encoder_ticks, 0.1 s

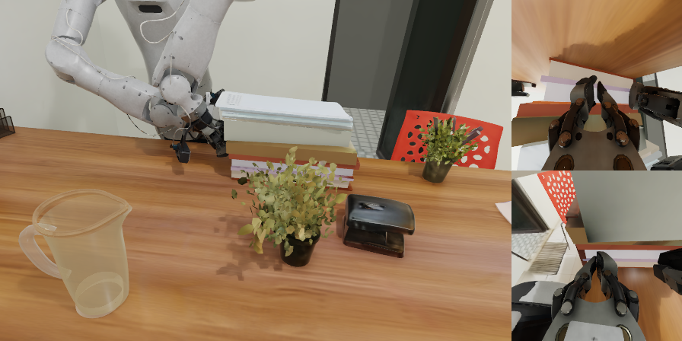R joints -39 -85 -24 -80 -46 5 -9, 137 270 52, -6 96 -27, 100 7 1, 0. L joints -19 -81 62 -101 -22 15 -60, 245 261 51, -24 52 -82, -86 -50 -6, 0. Camera 1110 466 498, -86 -12 -50, -16 99 4
1603,1076,1771,1134,1524,2101,1946,0,1836,1126,2752,895,1798,2215,1368,0

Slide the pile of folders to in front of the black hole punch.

1594,1062,1780,1146,1529,2106,1941,0,1830,1136,2767,892,1806,2212,1370,0
